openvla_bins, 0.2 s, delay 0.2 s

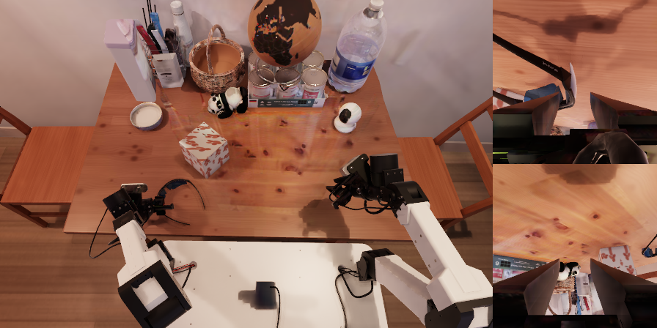R 254 61 852, -47 -2 88, -75 53 -39, 35. L -297 120 957, 9 -21 97, -99 4 10, 35. Camera 942, -1 -48 -88

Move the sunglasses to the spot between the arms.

128 128 128 128 128 128 103 128 128 123 128 128 128 102
